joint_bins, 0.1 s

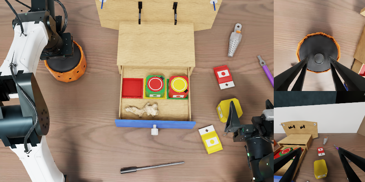R joints -2 1 1 -5 -6 1, 242 -245 193, 100 5 -7, 5 -100 -3, 91. L joints 4 120 95 -53 0 -1, 445 291 98, 20 2 -98, 11 -99 0, 54. Camera 11 34 915, 35 2 -94, 1 -100 -2

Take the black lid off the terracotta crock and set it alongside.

128 128 128 128 128 128 255 128 128 128 128 128 128 154
